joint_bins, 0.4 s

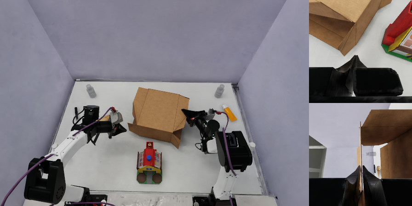R joints 4 112 35 78 -25 92, 439 -178 143, 88 47 1, 0 2 -100, 3. L joints -8 85 51 -14 55 41, 323 137 132, 27 -86 -43, -95 -31 2, 0. Camera -86 -35 980, 56 2 -83, 2 -100 -1

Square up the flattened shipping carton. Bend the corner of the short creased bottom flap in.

127 128 128 128 127 128 0 128 128 129 128 128 128 1
